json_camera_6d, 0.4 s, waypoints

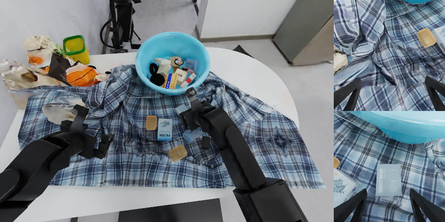R 84 8 596, -33 -12 93, 86 -44 25, 66. L -223 69 482, 23 -17 96, 94 31 -17, 100. Base. Camera 569, 0 -50 -87
{"right": {"position": [0.084, 0.008, 0.596], "rotation": [-0.386, -0.888, -0.250, 0.860, -0.445, 0.252], "gripper": 0.066}, "left": {"position": [-0.223, 0.069, 0.482], "rotation": [0.268, -0.935, -0.231, 0.935, 0.310, -0.170], "gripper": 0.100}, "base": [0.000, 0.000, 0.000]}

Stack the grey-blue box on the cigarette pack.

{"right": {"position": [0.083, 0.007, 0.598], "rotation": [-0.380, -0.887, -0.261, 0.860, -0.443, 0.253], "gripper": 0.065}, "left": {"position": [-0.222, 0.070, 0.482], "rotation": [0.268, -0.935, -0.231, 0.935, 0.310, -0.170], "gripper": 0.100}, "base": [0.000, 0.000, 0.000]}
